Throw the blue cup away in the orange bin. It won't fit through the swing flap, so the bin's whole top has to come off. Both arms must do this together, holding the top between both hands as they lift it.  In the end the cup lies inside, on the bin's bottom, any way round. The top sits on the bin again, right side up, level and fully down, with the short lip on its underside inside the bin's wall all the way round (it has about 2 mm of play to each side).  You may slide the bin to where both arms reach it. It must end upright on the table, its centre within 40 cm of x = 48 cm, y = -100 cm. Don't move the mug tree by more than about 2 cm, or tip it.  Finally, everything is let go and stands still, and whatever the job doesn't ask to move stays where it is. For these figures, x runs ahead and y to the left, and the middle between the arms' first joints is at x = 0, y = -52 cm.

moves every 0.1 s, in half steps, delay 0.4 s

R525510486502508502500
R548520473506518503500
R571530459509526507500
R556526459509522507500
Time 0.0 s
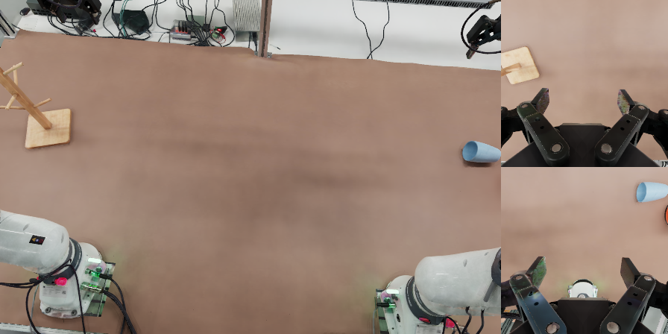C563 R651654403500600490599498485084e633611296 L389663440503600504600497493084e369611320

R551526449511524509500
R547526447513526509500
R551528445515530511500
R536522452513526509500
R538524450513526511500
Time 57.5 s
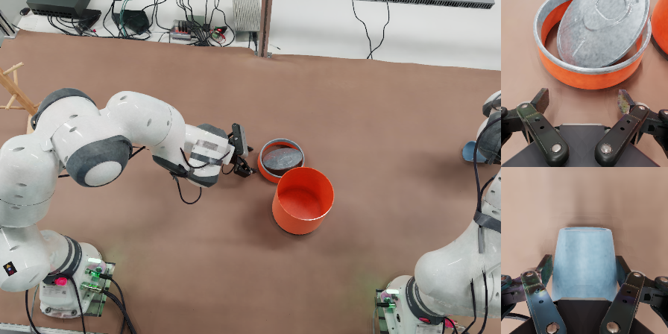C563 R730775405499600499491499400071e654644338 L511776394570570511516500401084e420641338

R498498498
R496450496
R496402496
R481362492
R464338483
R429348471
R400368459
R387410452494500499490
R387442450494498499490
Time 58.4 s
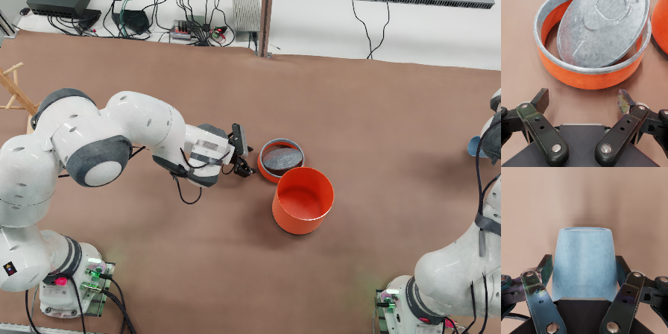C563 R730761406499600502491502400071e651638334 L511776394570570511516500401084e420641338

R395464452494498497490
R430476462495500494490
R437480468497502494490
R437478470497502494490
R429476471499502492490
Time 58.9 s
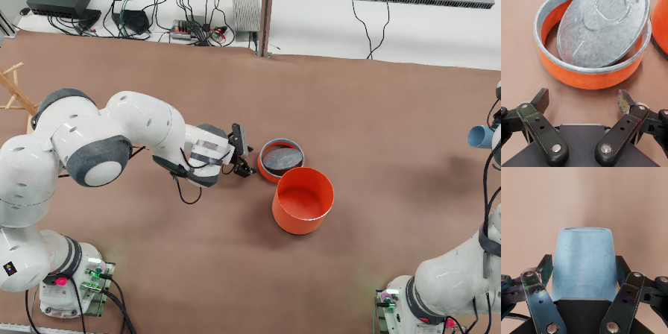C563 R711743400497600501495501400071e642623320 L511776394570570511516500401084e420641338

R444476479499502492490
R438472478501502494490
R435472476501500494490
R427470473501500494490
R444472481501502494490
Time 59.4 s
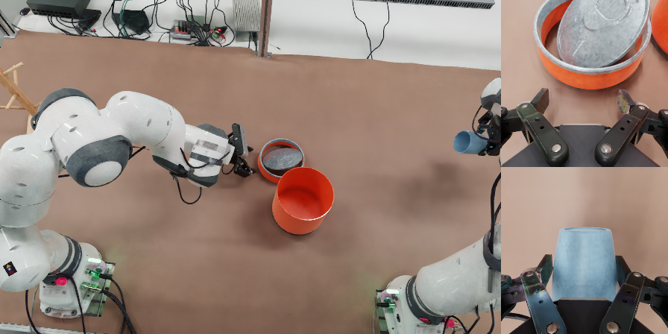C563 R696742394497600499497499400071e638616310 L511776394570570511516500401084e420641338

R438470482503502494490
R436470480503502494490
R428470479503502494490
R442472485503502494490
R437470488503502494490
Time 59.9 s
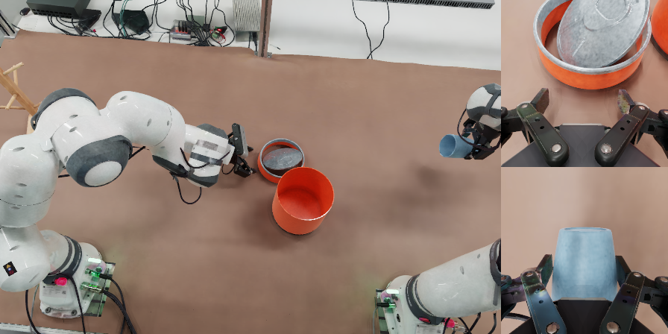C563 R682740390497600498499498400071e637612299 L511776394570570511516500401084e420641338

R434468486503502494490
R426468483503502494490
R443470489503502494490
R438470486503502494490
R436468484503502494490
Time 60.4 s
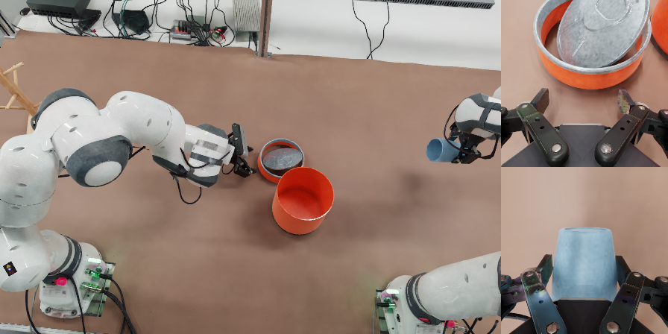C563 R669738385497600498501498400071e638610289 L511776394570570511516500401084e420641338

R428468481503502494490
R442470485503504494490
R440468484503504494490
R438466482501504494490
R428466479501502494490
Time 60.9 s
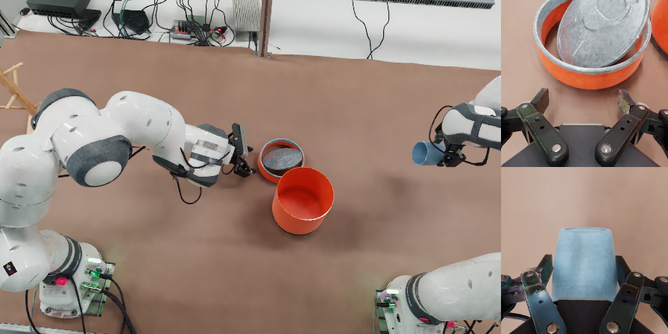C563 R654737381497600498504499400071e638609281 L511776394570570511516500401084e420641338

R444468485501502494490
R442468485501502494490
R440466484501504494490
R430466480501504494490
R444468485501504494490
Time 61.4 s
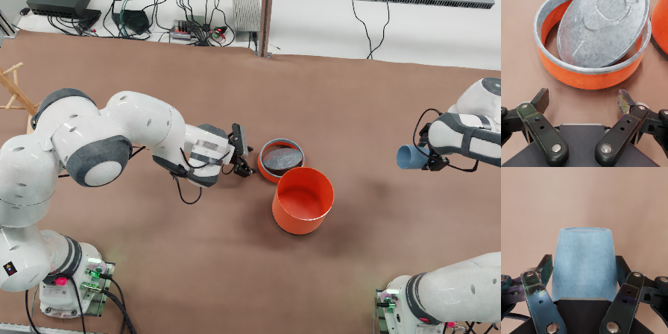C563 R640735376497600499506499400071e638608273 L511776394570570511516500401084e420641338

R438468486503504494490
R434466484503504494490
R424466481502504496490
R438468486502504496490
R434468484
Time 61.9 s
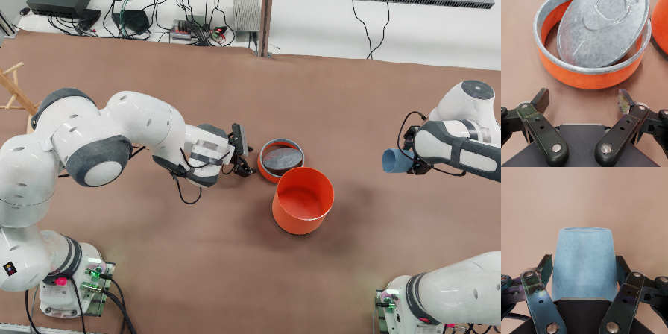C563 R627733372498600499508499400071e638609268 L511776394570570511516500401084e420641338

R428468485502504498490
R416466480
R428468485
R426468485
R424468483502506500490
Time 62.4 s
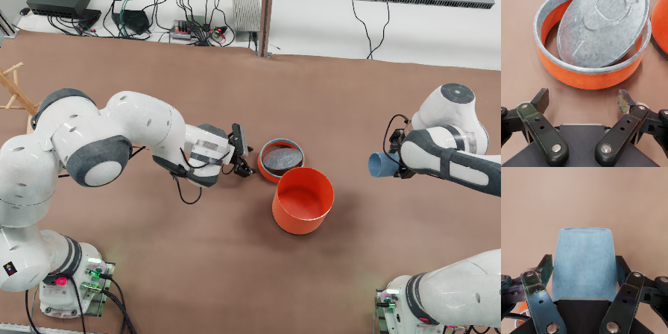C563 R614731368499600499510499401071e638609264 L511776394570570511516500401084e420641338

R414466480
R430468484502504500490
R426468485
R422468485502504500490
R410468482
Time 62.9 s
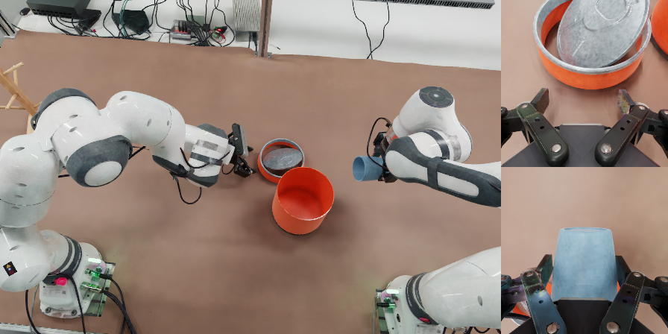C563 R600729363499600499512499401071e638609263 L511776394570570511516500401084e420641338

R425468489502504498490
R421468489
R415470490
R405472489500506500490
R419474494
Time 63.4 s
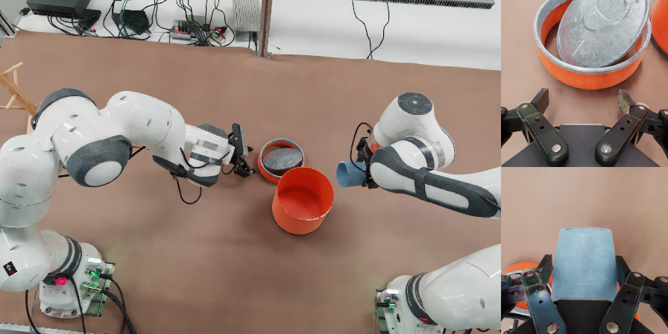C563 R586728358499600500514500401071e637609262 L511776394570570511516500401084e420641338

R415480494498504498490
R409484494
R399488493
R409490496496504498490
R414492500496504498490
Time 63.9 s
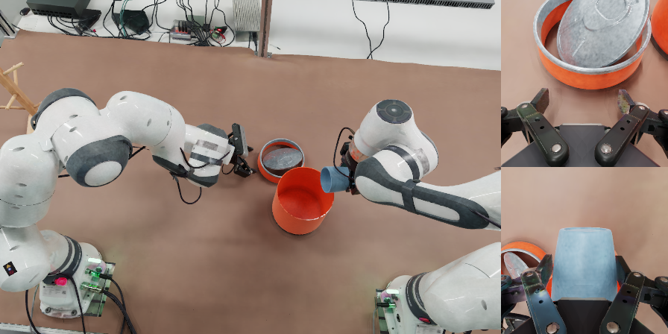C563 R574726353499600501516501401071e635609262 L511776394570570511516500401084e420641338

R424492503496504498490
R428492505498506498490
R434492504498506498490
R438490506498506498490
R444490507498506500490
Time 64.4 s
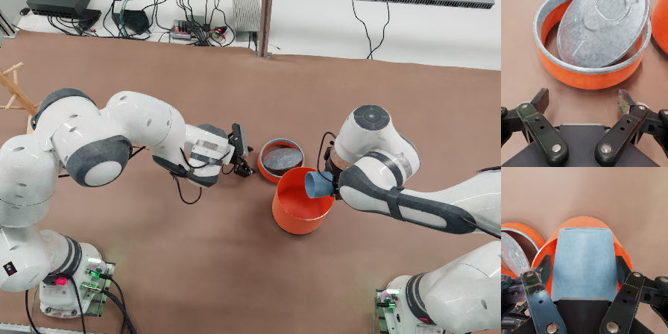C563 R562726349499600501518501402071e632609264 L511776394570570511516500401084e420641338

R449490509498508500490
R451490509498508500490
R451490509498508500490
R450490507498506500490
R455490508498506500490
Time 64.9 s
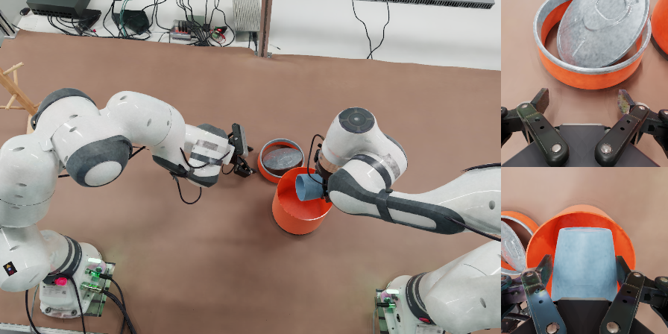C563 R556726348500600501519501402071e630608267 L511776394570570511516500401084e420641338

R461492510498508500490
R465492511498508500490
R469490513498508500490
R469490513498508500490
R469490513498508500490
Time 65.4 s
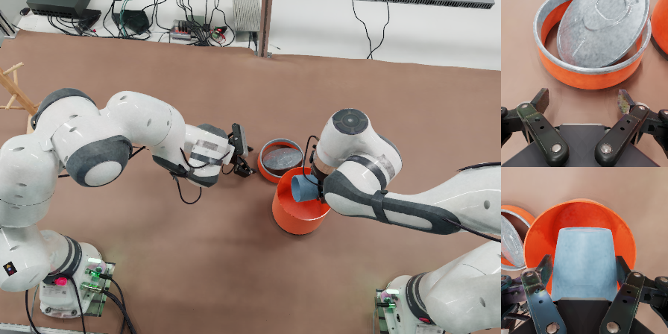C563 R553726347500600501519501402071e629608268 L511776394570570511516500401084e420641338

R471490511498506500490
R479494508
R488496505
R498498502
R504498500
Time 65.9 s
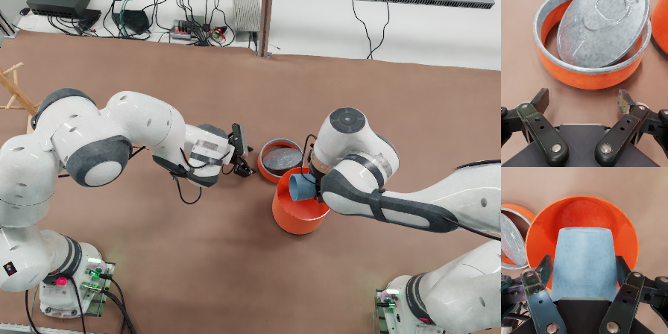C563 R550725348499600500516501401071e628608269 L511776394570570511516500401084e420641338

R506496497
R506496497
R506496499
R506496499
R506496499
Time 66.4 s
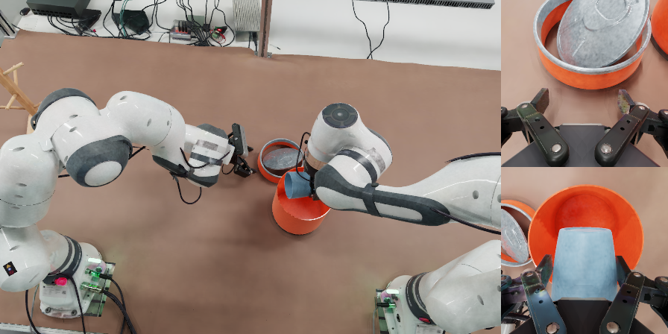C563 R548725349500600499516499401071e626608272 L511776394570570511516500401084e420641338

R506496499
R506496499
R506496499
R506496499
R506498497
R506500497
R506502497
R506504499
R504504500
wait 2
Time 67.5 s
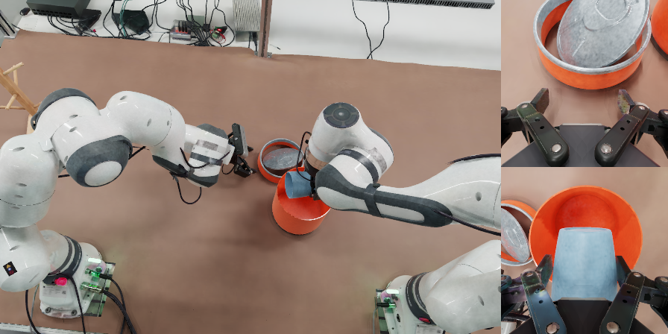C563 R549724348499600500516500401071e627608271 L511776394570570511516500401084e420641338

hold
R498500504
R498518504
R498536504
R498566504
R496590504
R495580507
R491588507
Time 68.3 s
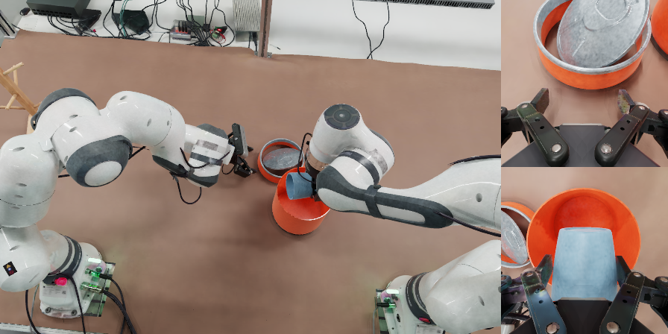C563 R549725348500600500515500401071e626608271 L511776394570570511516500401084e420641338

R489594509
R489576511
R491586509
R491592511
R491576509
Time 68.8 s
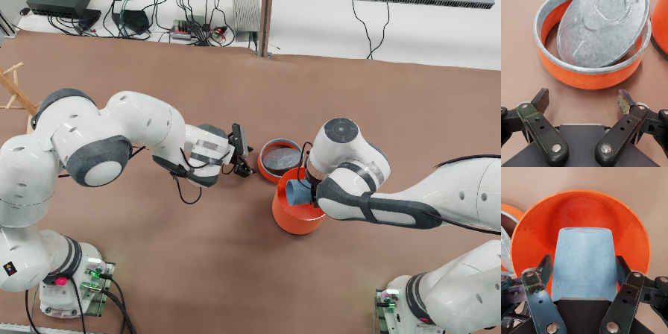C563 R550738347498600500516500401071e623608276 L511776394570570511516500401084e420641338

R491584507
R491586507
R491578507
R490576505
R490570505
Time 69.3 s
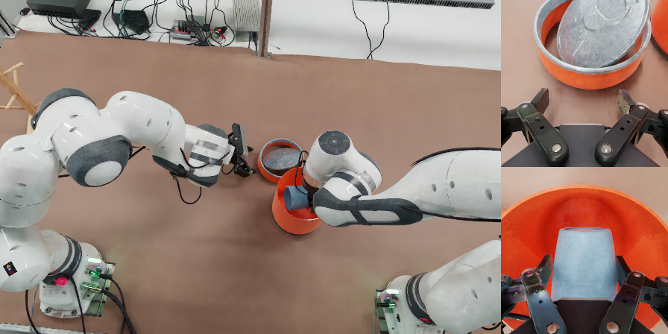C563 R550750348499600500516500401071e617609284 L511776394570570511516500401084e420641338

R490562505
R492554505
R493544507
R493538509
R493536509
